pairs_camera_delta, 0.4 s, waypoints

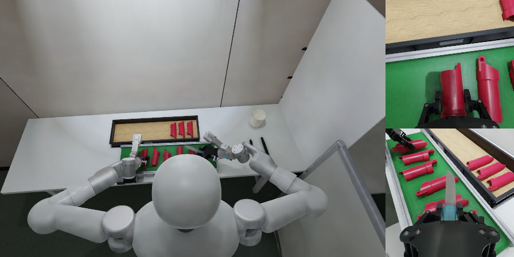R 43 128 1252, -73 3 68, 43 -75 49, 23. L -283 163 1287, 3 -6 100, 100 0 -3, 38. Camera 1237, 1 -55 -84

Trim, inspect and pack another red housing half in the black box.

R: position x=-5 y=+1 z=+1 grip=-23 | L: position x=+30 y=-35 z=-27 rotation rx=+0.2 ry=+3.3 rz=+5.6 grip=-38
